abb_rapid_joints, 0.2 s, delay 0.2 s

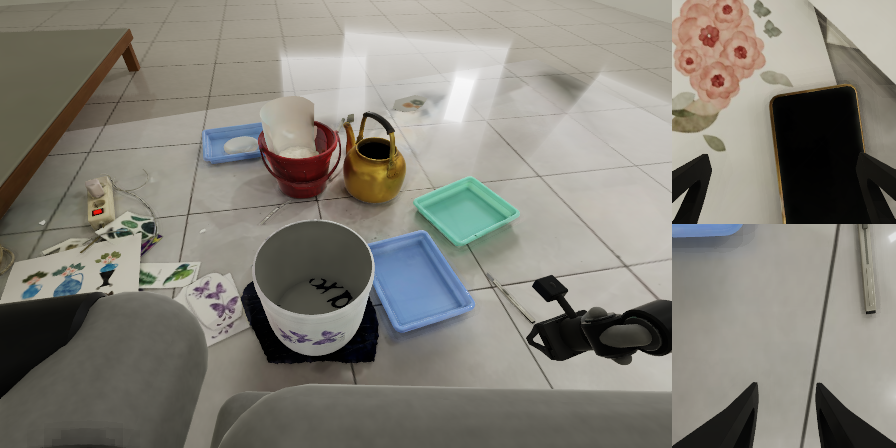R joints 3 81 -29 -110 57 27 -2, 375 -364 95, 36 13 -93, 34 -94 0, 36. L joints 18 98 -58 -111 133 -41 8, 108 502 65, 22 45 -87, 91 -42 1, 89. Torso joints 14. Base. Camera 64 63 745, 69 0 -72, 1 -100 2
T_ROB_R: MoveAbsJ [3.3,81.0,-28.9,-109.9,56.5,27.3,-1.5], vmax, fine, tool0;
T_ROB_R: g_MoveTo 35.9;
T_ROB_L: MoveAbsJ [17.8,98.3,-57.7,-111.4,132.9,-41.0,8.3], vmax, fine, tool0;
T_ROB_L: g_MoveTo 89.5;
Set_torso [13.6];
Set_base [0.0,0.0,0.0];

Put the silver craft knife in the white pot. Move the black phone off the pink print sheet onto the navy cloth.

T_ROB_R: g_MoveTo 36.0;
T_ROB_L: g_MoveTo 89.1;
Set_base [11.9,-15.6,1.1];
